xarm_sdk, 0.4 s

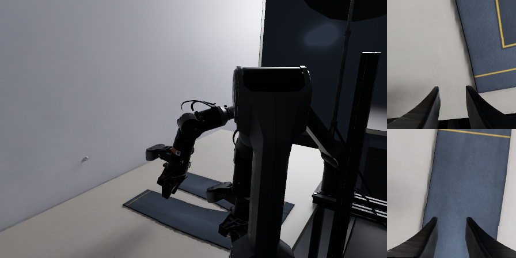R 385 73 76, 27 12 -96, 17 -98 -8, 30. L 112 131 57, 5 7 -100, -19 -98 -8, 28. Camera -127 648 513, 56 -77 -30, -81 -59 0
right.set_servo_cartesian([385.2, 73.2, 75.6, -175.4, -16.5, 8.7])
right.set_gripper_position(256)
left.set_servo_cartesian([112.5, 131.1, 57.2, -175.5, -1.8, -10.8])
left.set_gripper_position(236)

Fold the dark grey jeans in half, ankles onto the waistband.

right.set_servo_cartesian([392.5, 94.3, 64.1, -174.9, -17.8, 2.9])
right.set_gripper_position(264)
left.set_servo_cartesian([117.8, 116.9, 58.1, -178.6, -0.9, -4.1])
left.set_gripper_position(245)
